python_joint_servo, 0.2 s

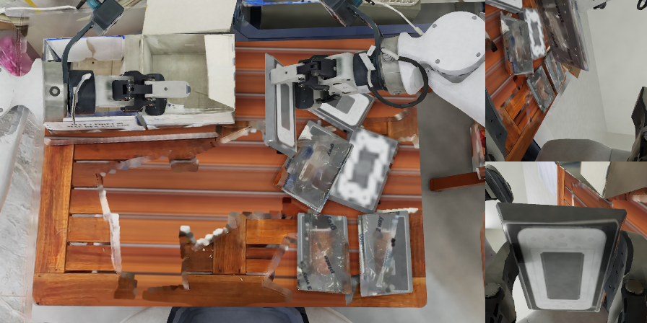R joints -7 -64 -37 -61 76 -20 49, 475 -8 173, -4 88 -46, 8 -46 -88, 71. L joints 78 -65 -82 -84 -8 -10 -77, 434 135 231, 19 -93 -32, -23 -36 91, 104. Camera 166 31 988, 23 2 -97, 7 -100 0
right.servo_j([-0.125, -1.110, -0.643, -1.060, 1.334, -0.352, 0.851])
right.gripper.move(0.071)
left.servo_j([1.359, -1.128, -1.423, -1.459, -0.131, -0.178, -1.337])
left.gripper.move(0.104)

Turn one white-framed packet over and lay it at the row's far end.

right.servo_j([-0.216, -1.109, -0.571, -0.973, 1.429, -0.457, 0.930])
right.gripper.move(0.030)
left.servo_j([1.300, -1.196, -1.375, -1.323, -0.211, -0.190, -1.391])
